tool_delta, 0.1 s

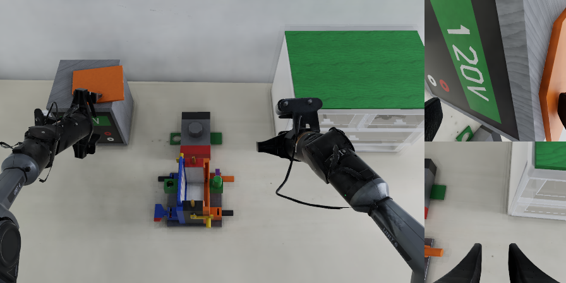R 169 643 379, -5 82 57, 100 2 7, 22. L -290 700 483, 15 63 76, 15 -77 62, 99. Camera 865, 0 86 51, 100 0 0

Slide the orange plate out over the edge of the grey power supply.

R500500500500500500501 L486497500501496503499
